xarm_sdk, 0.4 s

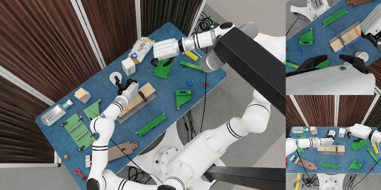R 420 -132 385, -17 22 -96, 58 81 8, 26, tips -10 76 129, -8 125 135, -15 88 81, -33 87 76, -52 92 73. L 494 54 253, 80 11 -59, -13 -93 -34, 15, tips -7 79 136, -5 119 142, 6 89 89, 23 90 84, 42 97 82. Camera 139 207 1201, 26 -21 -94, -64 -77 0
right.set_servo_cartesian([420.3, -131.6, 384.8, 175.1, -15.3, 145.7])
right.set_gripper_position(213)
right.move_thumb(-9.6, 75.6, 128.7)
right.move_index(-8.4, 124.5, 134.6)
right.move_middle(-15.0, 88.0, 80.7)
right.move_ring(-32.9, 87.4, 75.9)
right.move_little(-51.9, 92.2, 72.7)
left.set_servo_cartesian([493.8, 54.4, 252.8, -150.3, -46.8, -30.5])
left.set_gripper_position(127)
left.move_thumb(-7.4, 78.7, 135.7)
left.move_index(-5.3, 118.5, 142.2)
left.move_middle(5.6, 89.0, 88.8)
left.move_ring(23.4, 90.3, 84.2)
left.move_little(41.9, 97.1, 81.7)

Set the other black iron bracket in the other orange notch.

right.set_servo_cartesian([397.8, -169.9, 368.0, 174.5, -18.5, 139.7])
right.set_gripper_position(272)
right.move_thumb(-9.6, 76.3, 128.5)
right.move_index(-8.4, 124.0, 134.5)
left.set_servo_cartesian([465.0, 65.8, 223.8, -144.6, -44.2, -31.5])
left.set_gripper_position(0)
left.move_thumb(-7.4, 77.9, 136.0)
left.move_index(-5.4, 118.9, 142.3)
